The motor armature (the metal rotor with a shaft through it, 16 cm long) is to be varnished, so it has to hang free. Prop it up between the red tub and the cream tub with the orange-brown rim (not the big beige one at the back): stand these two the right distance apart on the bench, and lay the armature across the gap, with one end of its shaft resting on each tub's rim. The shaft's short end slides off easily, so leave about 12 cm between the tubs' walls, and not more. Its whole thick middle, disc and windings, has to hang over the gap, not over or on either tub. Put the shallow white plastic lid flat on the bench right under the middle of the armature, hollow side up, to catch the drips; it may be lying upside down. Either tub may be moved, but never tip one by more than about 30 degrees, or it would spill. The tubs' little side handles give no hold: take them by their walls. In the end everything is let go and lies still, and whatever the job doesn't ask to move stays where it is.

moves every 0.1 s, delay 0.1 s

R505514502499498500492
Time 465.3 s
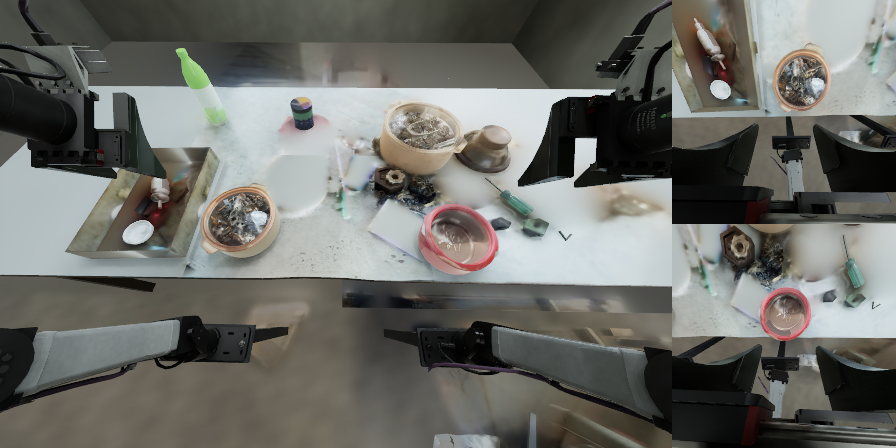C563 R593567305501589547600499498087 L416567307502588547600498499087

R510528505498496500492
R513536506498494500495
R515533508501492499491
R515529511504490499491
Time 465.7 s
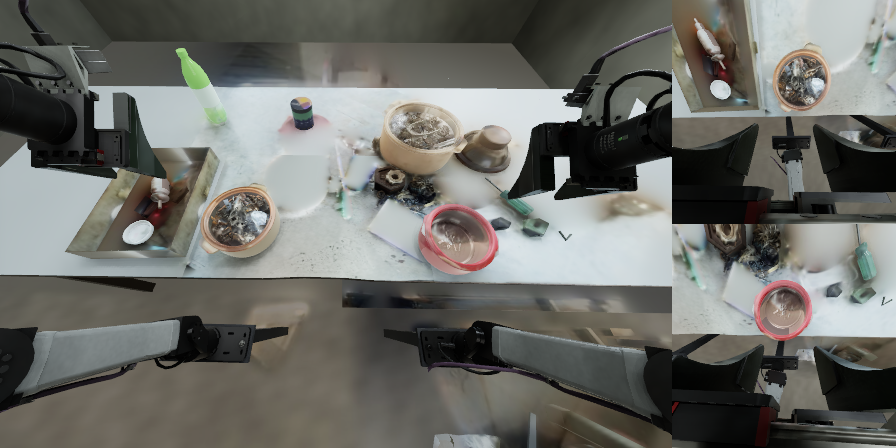C563 R597580306499593538600501500077 L416567307502588547600498499087

R514526511505489499494
R514527512505489499491
R514529512505489498491
R513530512504489499494
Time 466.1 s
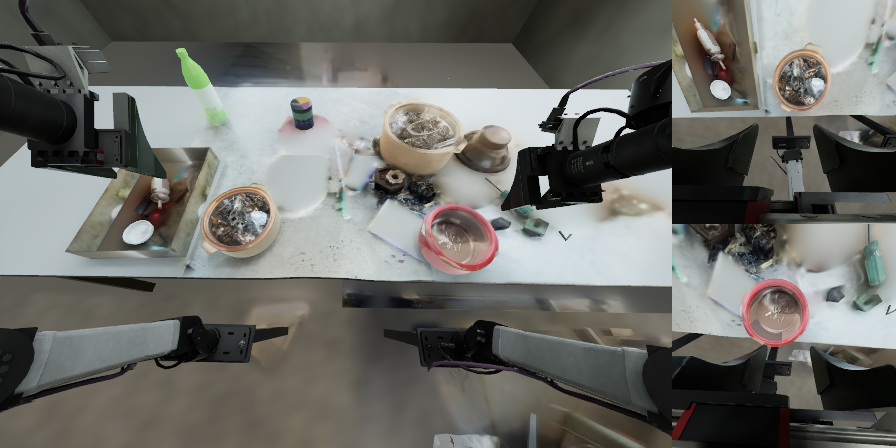C563 R601592307497593537600501507064 L416567307502588547600498499087

R514532513503489499491
R515533514503489499491
R514535513501490500495
R510526510501492500500
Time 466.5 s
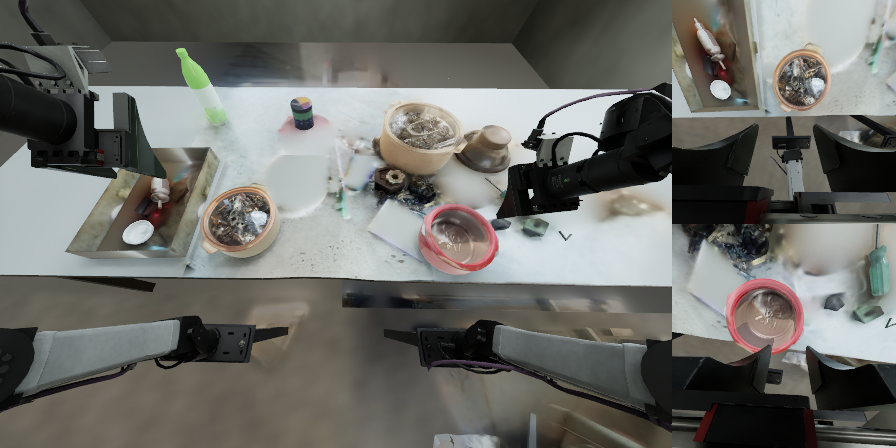C563 R606603309495593535599500515055 L416567307502588547600498499087

R509520510502493500491
R507516509502493500491
R507518507501494501494
R505518505500494501500
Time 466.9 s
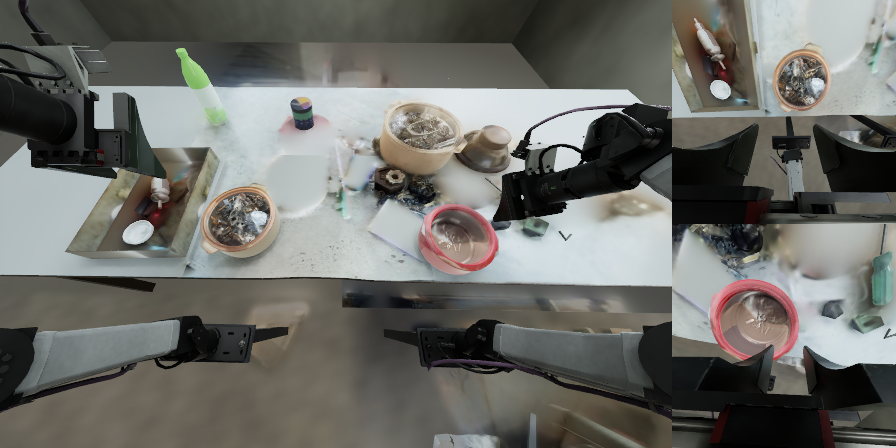C563 R608608311494593536598499519047 L416567307502588547600498499087

R504515503500495501500
R503512503500495501500
R503511503500496501500
R502511502500496502500
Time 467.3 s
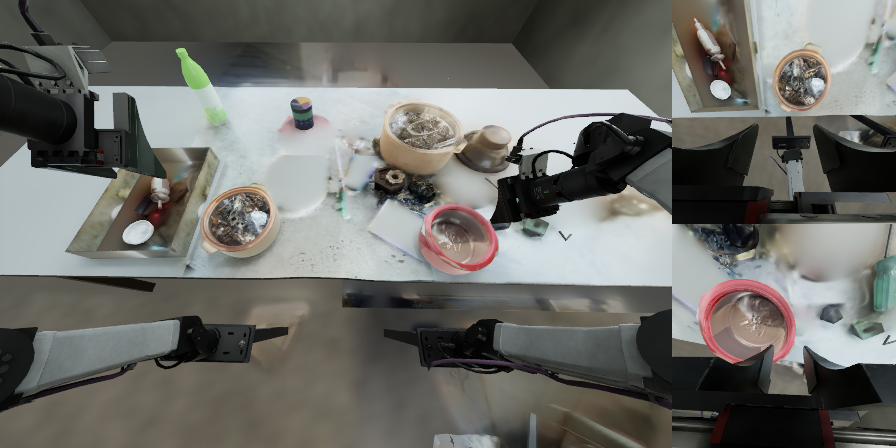C563 R610613313494593535597498522047 L416567307502588547600498499087

R502512501499497502500
R502510500500497502500
R500508500500497502500
R499506499500498502500
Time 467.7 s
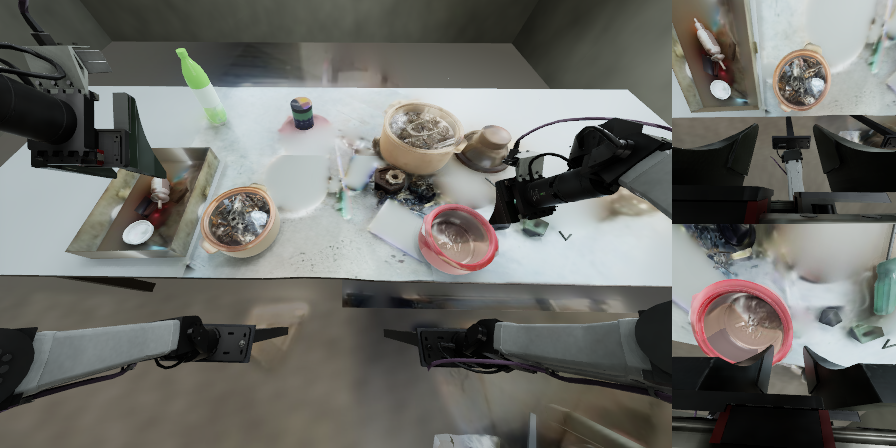C563 R611615313493594535597498524047 L416567307502588547600498499087

R498504499500498502500
R498504499499498502500
R498503498499498502500
R498503498499498503500
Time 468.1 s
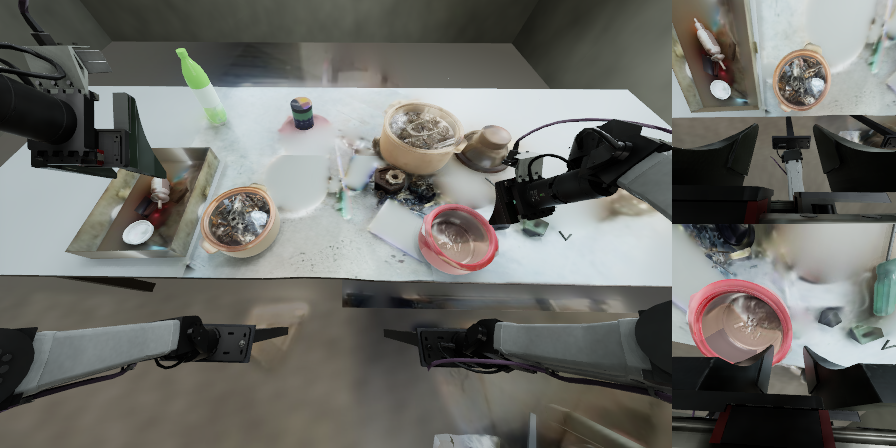C563 R611616313493593535597498524047 L416567307502588547600498499087

R498503498499498502500
R498503498
R498502498
R498502498
R498502498
R498502498
R498502498
R498502498
R498502498
R498501498
R499501498
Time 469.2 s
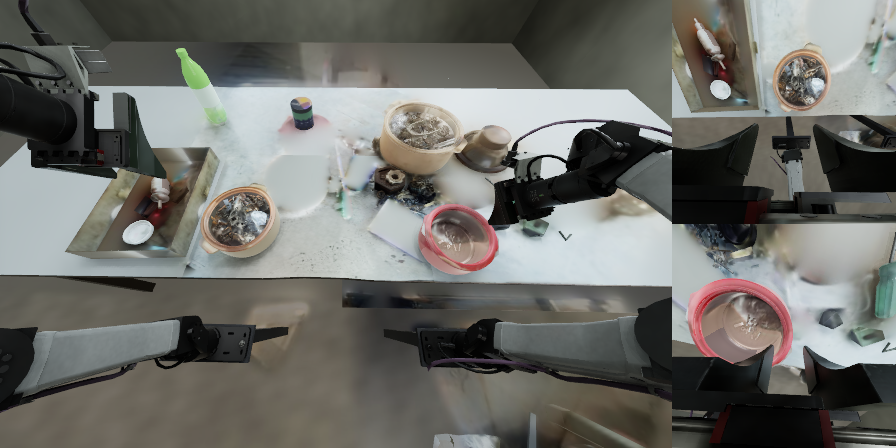C563 R611616314492593535597499526047 L416567307502588547600498499087

R499500498
R499500498
R499500498
R499500498
R499500498
R499500498
R499500498
R498509498
R497519498
R497526497
R498524502
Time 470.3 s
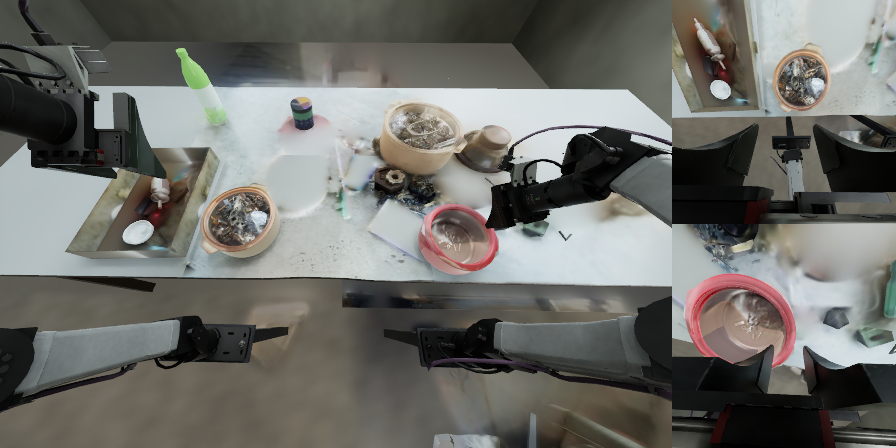C563 R610620312490594532597501526047 L416567307502588547600498499087

R501519507504501499500
R502511509504501499500
R502509509504501499500
R502508508504501499500
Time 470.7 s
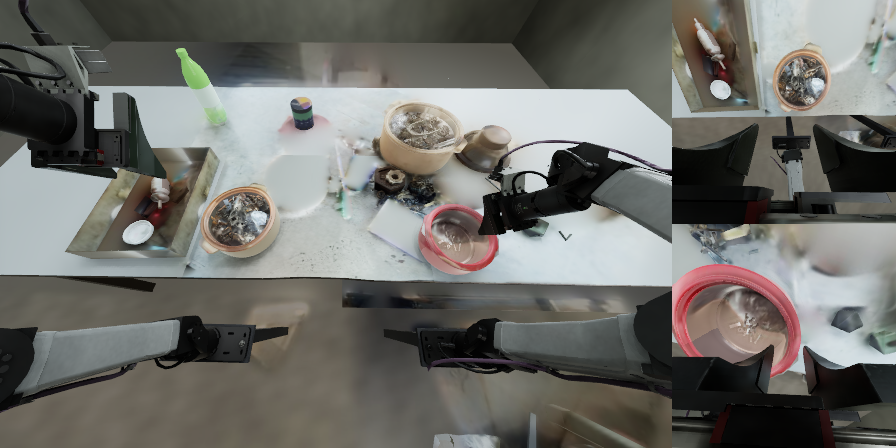C563 R609626311490594532597502526047 L416567307502588547600498499087

R501510506503501499500
R500511505
R501511506
R501511505
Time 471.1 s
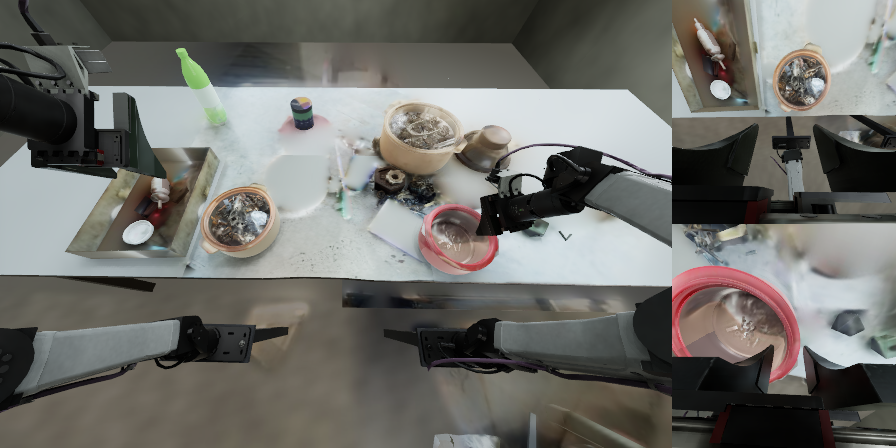C563 R609628311490594532597502526047 L416567307502588547600498499087

R501508505
R501505505
R501502505
R500502505502501499460
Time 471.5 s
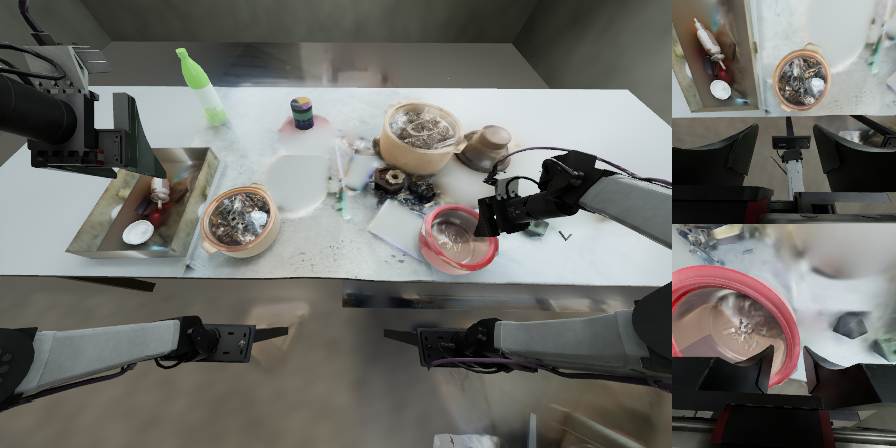C563 R610630311490594533597501526047 L416567307502588547600498499087

R500502504502501499460
R500502503502501499471
R499502501501500499488
R499502500500500500488
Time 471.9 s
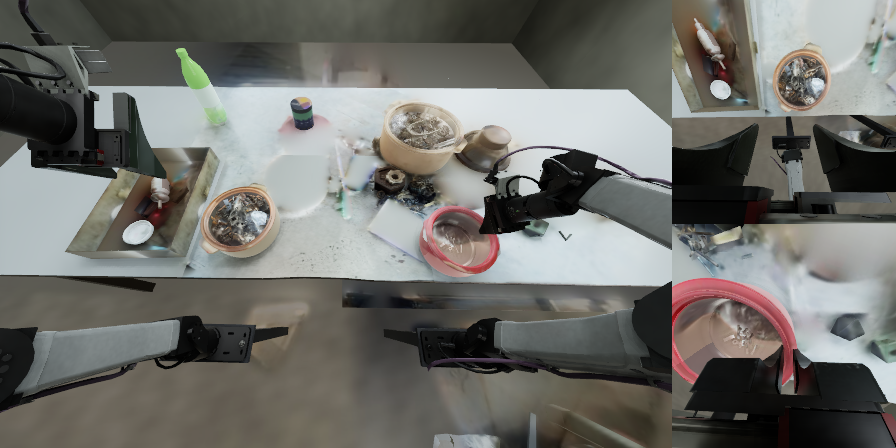C563 R610630312490594534597501526013 L416567307502588547600498499087

R499502500500500500488
R499502501
R499502500
R499502500
R499502500
R499502500
R499502500
R499502500
R499502500
R499502500
R499502500
R497479501
R495456501
R478445504
R460437508
R446450507503501500490
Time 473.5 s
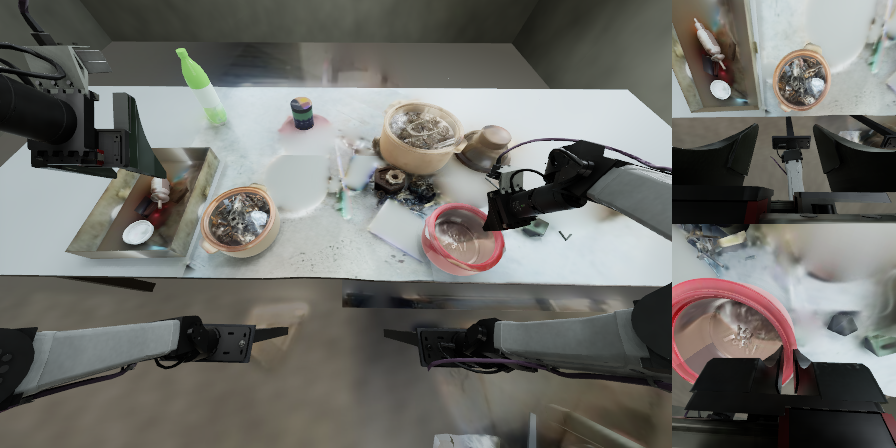C563 R608625314491594532596499527013 L416567307502588547600498499087

R444461501503504502490
R451471499502507502490
R470476500503508501490
R470478502504508501490
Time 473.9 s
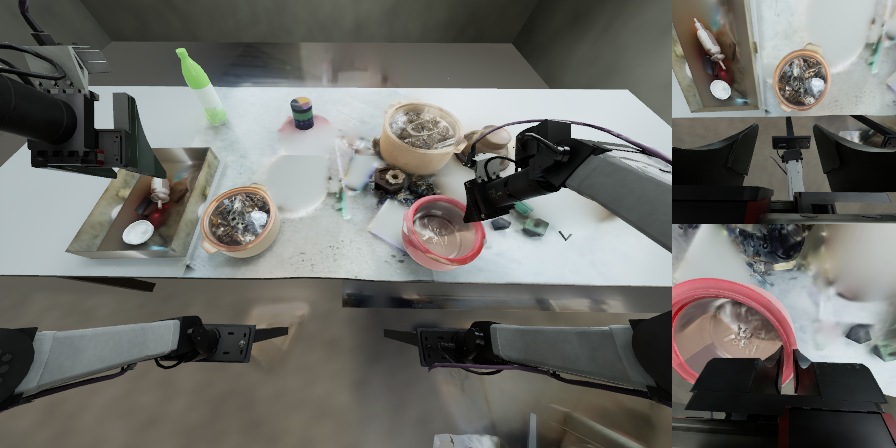C563 R591619315490595531595500532013 L416567307502588547600498499087

R466478503505507500490
R458478504505506500490
R465477504506505502490
R466477504506506502490
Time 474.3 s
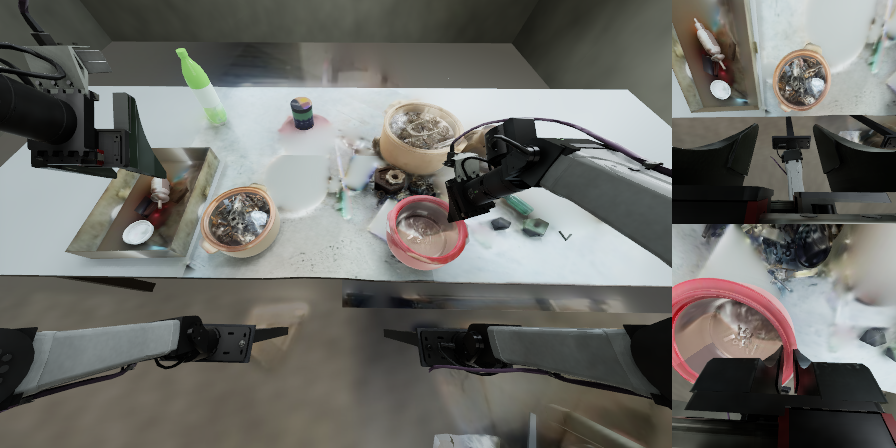C563 R580619315491595529595499531013 L416567307502588547600498499087

R465477507506507502490
R459477509507507501490
R465477510507505503490
R465477513507506503490
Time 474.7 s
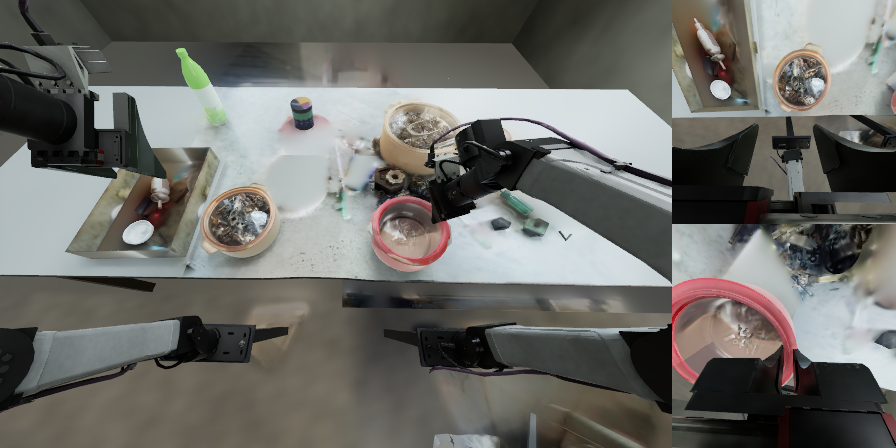C563 R569619314492596528595499531013 L416567307502588547600498499087

R463477517507507503490
R457477519507507502490
R463478515507505503490
R463478514507506504490
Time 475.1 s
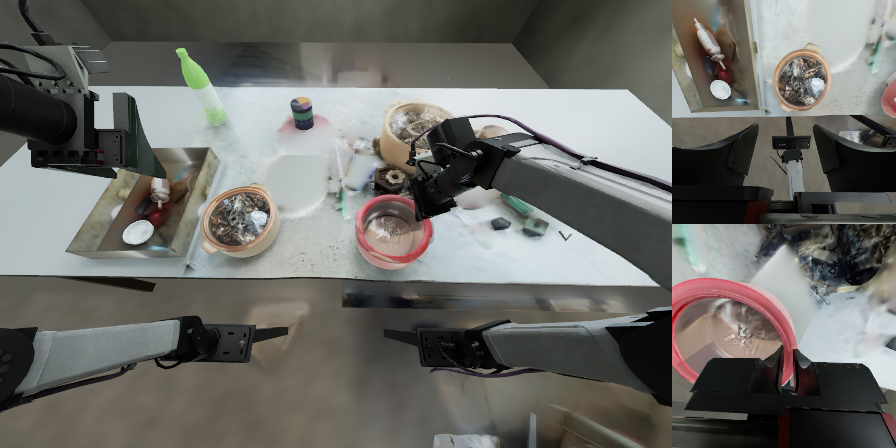C563 R558618315493596529595498531013 L416567307502588547600498499087

R462478515507506503490
R455477518507506503490
R461477516507505504490
R461479514506506505490
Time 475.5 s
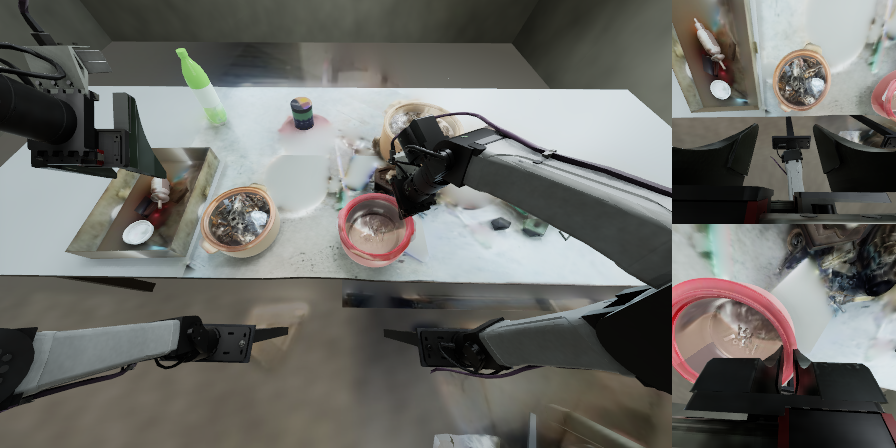C563 R545619317494595529595497531013 L416567307502588547600498499087

R461481514506506504490
R456482516507506504490
R463492514507505505490
R476500511507505505490
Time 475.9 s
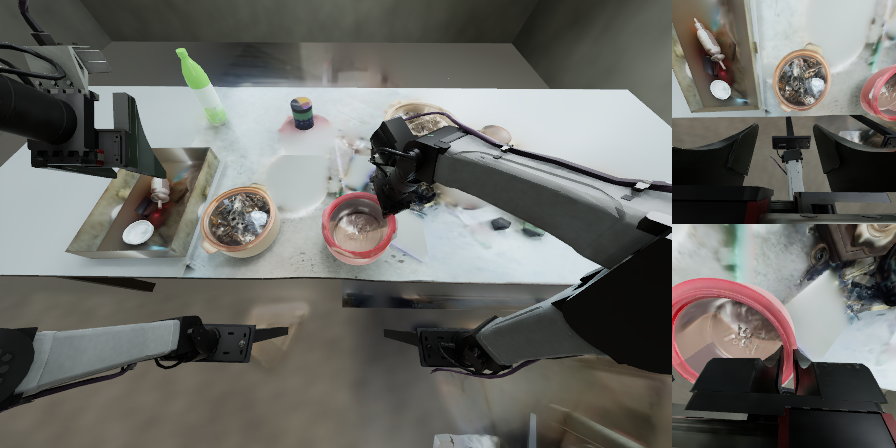C563 R536620318495596529595496530013 L416567307502588547600498499087

R487497513507505505490
R491497514508505505490
R491496515508504505490
R490496515508504505490
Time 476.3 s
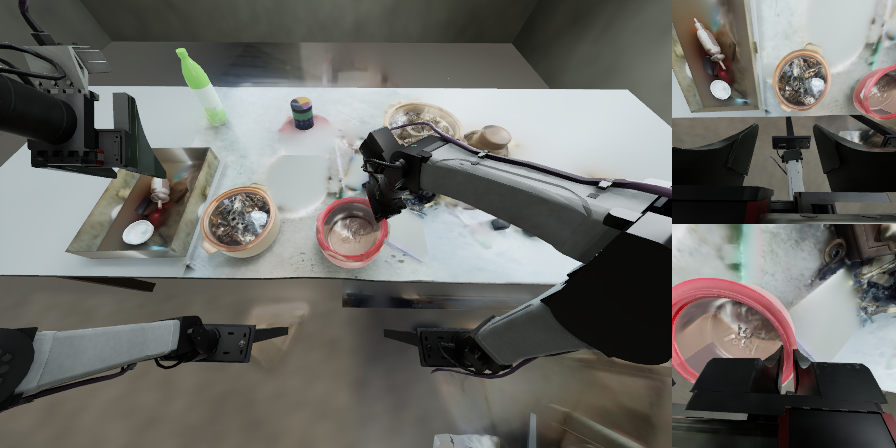C563 R534625317496596528596496529013 L416567307502588547600498499087

R490496515508504505490
R490497515508504505490
R491498515508503505490
R491498515507503505490
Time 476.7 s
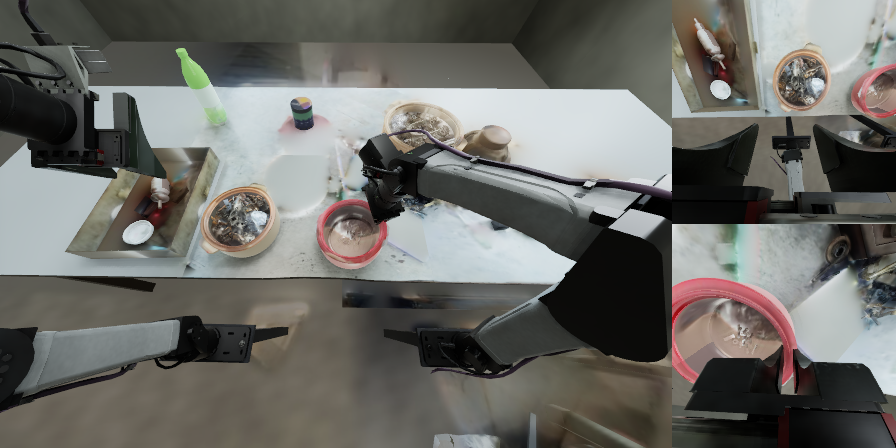C563 R533628317495595529596496528013 L416567307502588547600498499087

R493499513506503505490
R493499511505503504490
R493501510505503504490
R494502508504503503490
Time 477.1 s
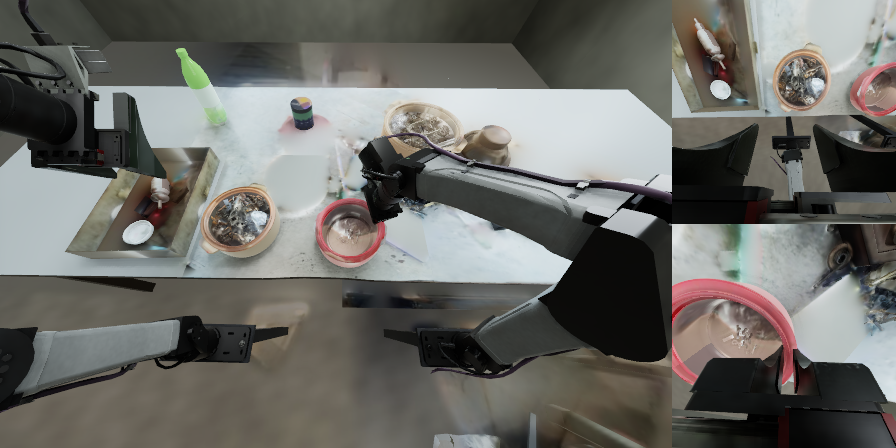C563 R533630318494595532596497528013 L416567307502588547600498499087

R495503508504503503490
R495501507503503502490
R495501507503502502490
R495501507503502502490
R496501507503503502490
R496501507503503502490
R496501507503503502490
R496500507503503502490
R496501507503503502490
R496477507503503502490
R496453507503503502490
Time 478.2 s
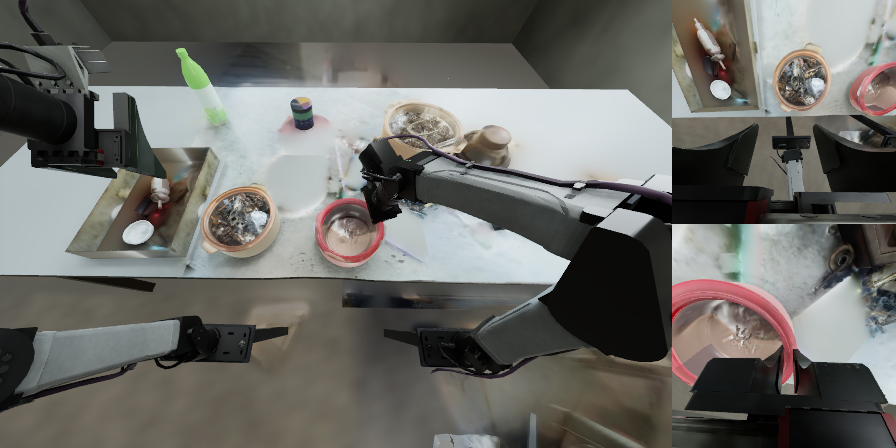C563 R532630319493594532596498528013 L416567307502588547600498499087

R491443508503503502490
R486436511505502503490
R486464510506503504490
R489492505504503503490
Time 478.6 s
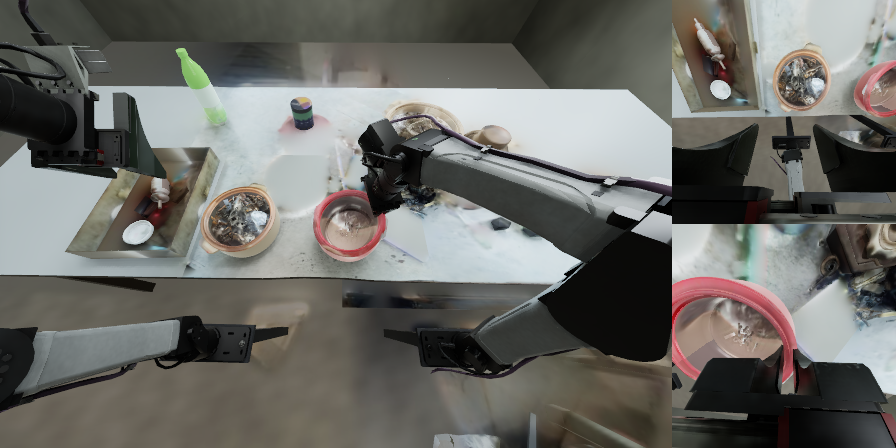C563 R531619321493594533596497527013 L416567307502588547600498499087

R493503501502503502490
R493504504503502503490
R490499510506502504490
R488495513508502506490
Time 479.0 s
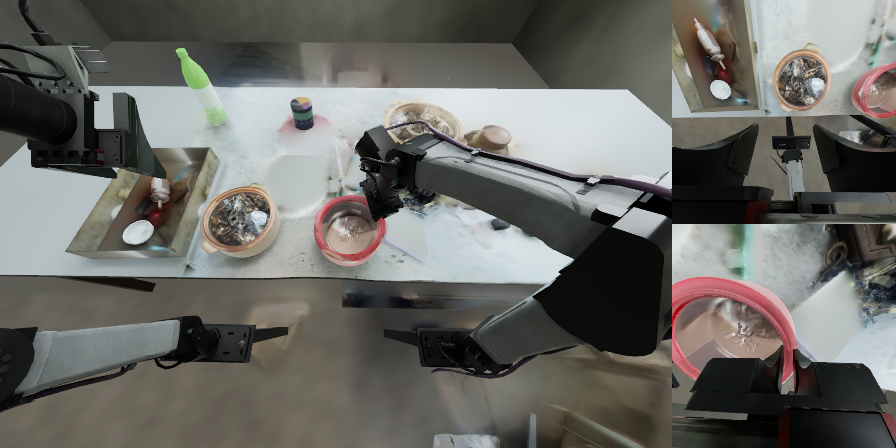C563 R532625317497596527596495528013 L416567307502588547600498499087

R487496515509502506490
R488497514508502506490
R488498514508502505490
R488498514508502505490
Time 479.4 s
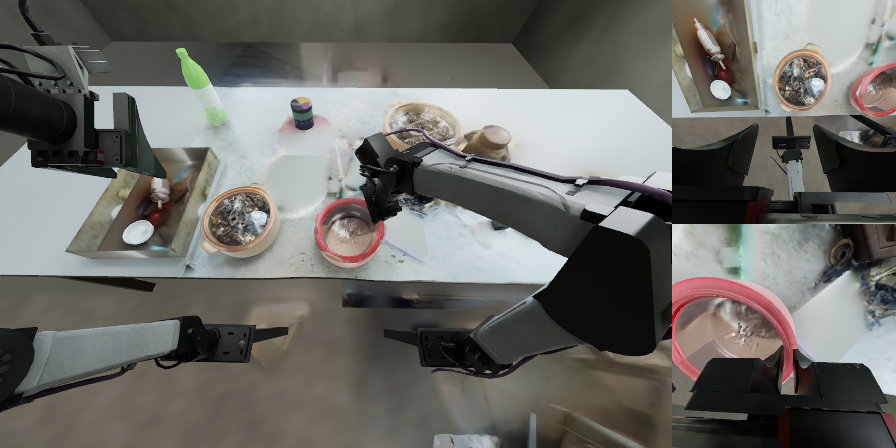C563 R532628318496596529596496527013 L416567307502588547600498499087

R489499512507503505490
R490499511506502504490
R491500510505502503490
R492501510505502503490
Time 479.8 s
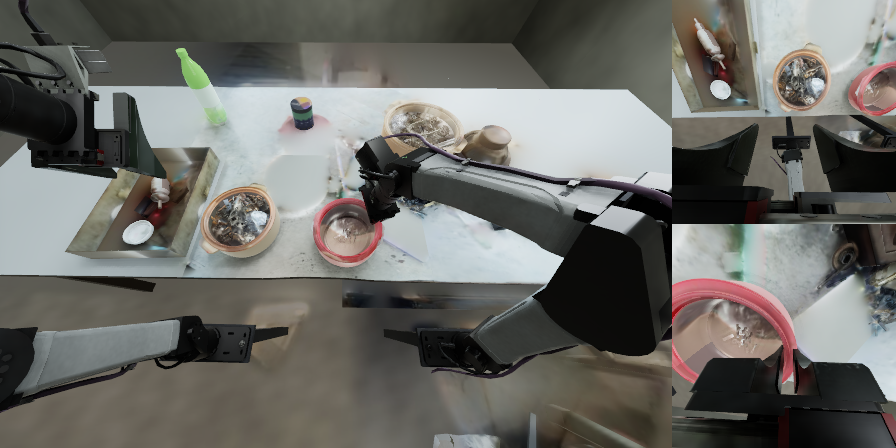C563 R531630318494595530596498527013 L416567307502588547600498499087

R492502509505502503490
R493501509505502502490
R493501509505502502490
R493501509505502502490
R493501509505502502490
R493501509505502502490
R493501509505502502490
R493501509505502502490
R493501509505502502490
R493501509505502502529
R493501509505502502529
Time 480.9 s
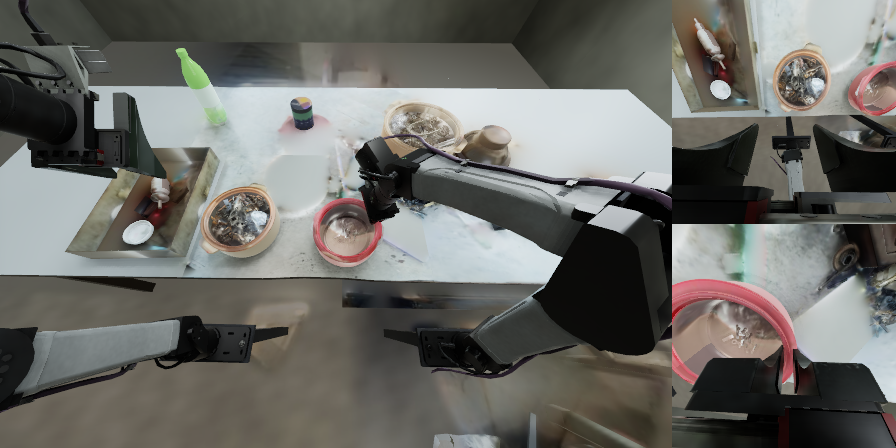C563 R531630318493595531596498527015 L416567307502588547600498499087

R493501508504502502523
R494498507504502502500
R496497505503501501500
R497498503
